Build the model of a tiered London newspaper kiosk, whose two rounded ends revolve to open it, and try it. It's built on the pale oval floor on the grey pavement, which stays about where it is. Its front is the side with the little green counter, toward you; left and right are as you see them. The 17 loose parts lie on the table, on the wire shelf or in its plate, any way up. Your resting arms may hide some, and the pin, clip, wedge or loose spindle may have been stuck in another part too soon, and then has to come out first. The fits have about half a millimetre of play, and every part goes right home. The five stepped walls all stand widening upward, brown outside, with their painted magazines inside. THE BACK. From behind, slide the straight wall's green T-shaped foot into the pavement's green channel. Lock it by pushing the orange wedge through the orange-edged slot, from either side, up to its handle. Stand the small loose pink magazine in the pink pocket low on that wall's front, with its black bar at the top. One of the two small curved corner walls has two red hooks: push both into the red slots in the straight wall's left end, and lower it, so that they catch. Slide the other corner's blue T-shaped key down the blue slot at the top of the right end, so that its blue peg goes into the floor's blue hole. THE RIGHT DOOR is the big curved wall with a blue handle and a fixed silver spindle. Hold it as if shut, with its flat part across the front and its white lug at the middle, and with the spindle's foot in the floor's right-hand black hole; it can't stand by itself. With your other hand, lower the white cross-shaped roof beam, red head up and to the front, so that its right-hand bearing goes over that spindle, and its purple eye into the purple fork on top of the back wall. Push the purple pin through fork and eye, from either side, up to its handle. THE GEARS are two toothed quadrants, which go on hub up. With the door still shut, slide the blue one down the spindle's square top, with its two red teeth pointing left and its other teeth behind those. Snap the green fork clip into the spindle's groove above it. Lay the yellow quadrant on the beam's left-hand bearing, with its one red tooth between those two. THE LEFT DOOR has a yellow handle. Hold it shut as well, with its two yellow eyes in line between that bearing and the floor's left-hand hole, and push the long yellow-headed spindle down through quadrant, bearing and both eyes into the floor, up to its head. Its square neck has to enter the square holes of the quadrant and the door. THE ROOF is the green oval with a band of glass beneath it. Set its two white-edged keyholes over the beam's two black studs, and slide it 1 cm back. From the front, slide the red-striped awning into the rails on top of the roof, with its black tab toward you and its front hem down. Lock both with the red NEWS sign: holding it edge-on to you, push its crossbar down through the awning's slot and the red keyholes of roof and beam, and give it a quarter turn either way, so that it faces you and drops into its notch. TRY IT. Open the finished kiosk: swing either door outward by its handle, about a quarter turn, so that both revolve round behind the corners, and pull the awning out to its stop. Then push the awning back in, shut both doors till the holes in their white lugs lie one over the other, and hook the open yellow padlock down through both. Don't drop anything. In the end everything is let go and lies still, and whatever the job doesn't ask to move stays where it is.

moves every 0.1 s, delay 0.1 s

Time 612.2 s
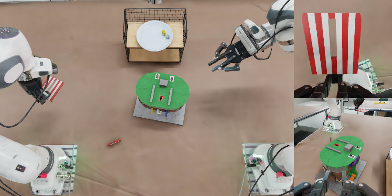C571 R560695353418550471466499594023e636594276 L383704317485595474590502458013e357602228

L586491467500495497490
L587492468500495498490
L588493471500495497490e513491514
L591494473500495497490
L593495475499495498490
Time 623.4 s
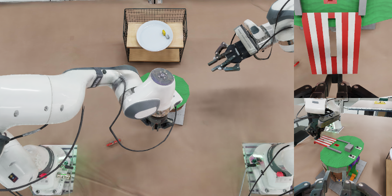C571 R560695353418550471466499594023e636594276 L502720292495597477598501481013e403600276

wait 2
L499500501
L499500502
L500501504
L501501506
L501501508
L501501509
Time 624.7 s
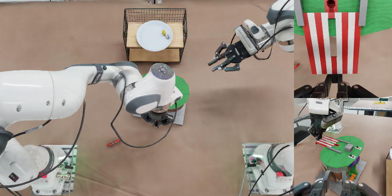C571 R560695353418550471466499594023e636594276 L503719295495597475598500482013e404601278

L501501512
L501501512
L501502512
L501502513
L501502515502502501490
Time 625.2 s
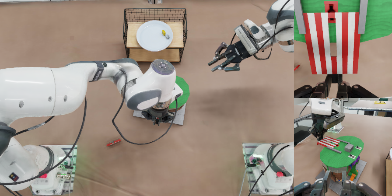C571 R560695353418550471466499594023e636594276 L504719298496597474598500482013e404601279

L501502515502502501490
L501502516503502501490
L502503517503501501490
L501503517503501501490
L502504519504502501490
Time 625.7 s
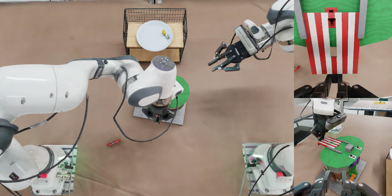C571 R560695353418550471466499594023e636594276 L504719299495596473598500482013e405602281

L502504521504502501490
L502504522504502501490
L502503521504501501490
L501503520504502501490
L501503518504502501490
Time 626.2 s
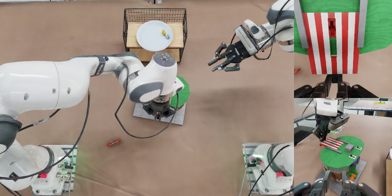C571 R560695353418550471466499594023e636594276 L505719303496596473598499482013e406603282

L501502518504502501490
L501502518504502501490
L501502517503502502490
L501502518503502502490
L501502518504502502490
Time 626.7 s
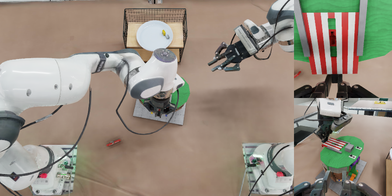C571 R560695353418550471466499594023e636594276 L505719306496596473598499482013e407604284

L501503518504501501490
L501503515504501501490
L500502512504502501490
L499502510504502501490
L499502509504502501490
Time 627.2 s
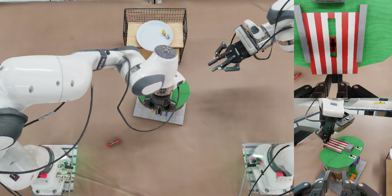C571 R560695353418550471466499594023e636594276 L506719309496596473598499482013e407604285

L499502509504502501490
L499502509504502501490
L500502508503501501490
L500501505
L501500502
hold
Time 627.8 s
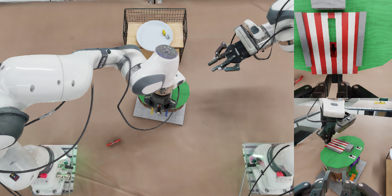C571 R560695353418550471466499594023e636594276 L506719311495597475598500480013e408605286

L500500500500500500490
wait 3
L500500498500500500514
L499500497500500500508
L499500497500500500523
L499500497500500500516
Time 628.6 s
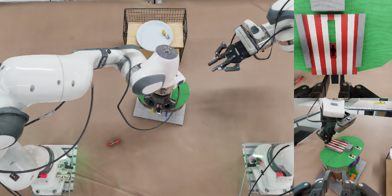C571 R560695353418550471466499594023e636594276 L506719311495597476598500480023e408605285

L499501496500500500512
L498502495
L498502495
L498502496
L497502497
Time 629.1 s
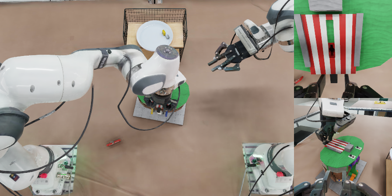C571 R560695353418550471466499594023e636594276 L506719311495597476598500480035e408605285

L497502498
L497501499
hold
hold
hold
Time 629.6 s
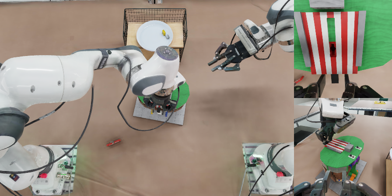C571 R560695353418550471466499594023e636594276 L505720310494597476598501480035e408605285

hold
hold
L500498499
L499498499
L499498499
L499498499
L499498499
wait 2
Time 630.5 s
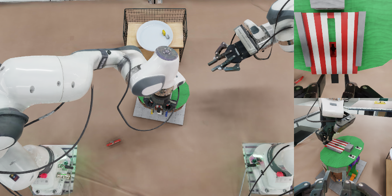C571 R560695353418550471466499594023e636594276 L505719310494597476598501480035e408605285

hold
hold
hold
hold
hold
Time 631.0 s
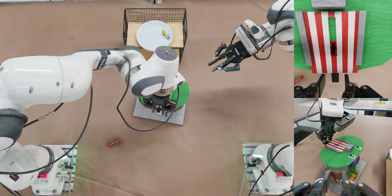C571 R560695353418550471466499594023e636594276 L505719310494597476598501480035e407604285

hold
L501498501
L501495502
L501489503
L501483505
L502471508
L502461510
L493450506498509503500
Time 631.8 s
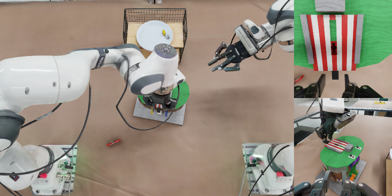C571 R560695353418550471466499594023e636594276 L506714312496597477598500481035e406603283

L484443501498517505500
L463449486497528506500
L446459476496534507500
L432473467496537508500
L423484463496536508500
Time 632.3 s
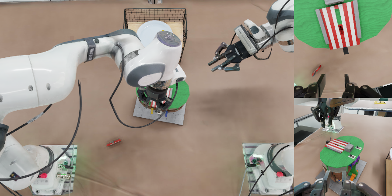C571 R560695353418550471466499594023e636594276 L496698307485596475590503457035e401600277

L418497461495536508500
L416505461494535508500
L425526466494531507500
L435543471494528507500
L452562479494523505500
